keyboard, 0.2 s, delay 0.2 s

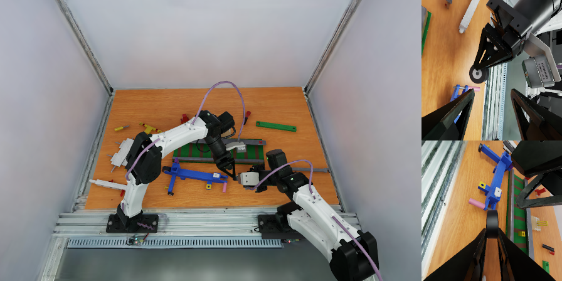R 134 841 334, -68 68 28, -9 -46 88, 16. L 79 785 344, 49 68 -54, 7 -65 -75, 60. Camera 944, 0 85 52, 100 0 0

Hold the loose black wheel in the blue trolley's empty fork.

R> d3 f8 w1 k4 e3 j1 x16 L> a7 r12 w2 i3 q3 j1 x1
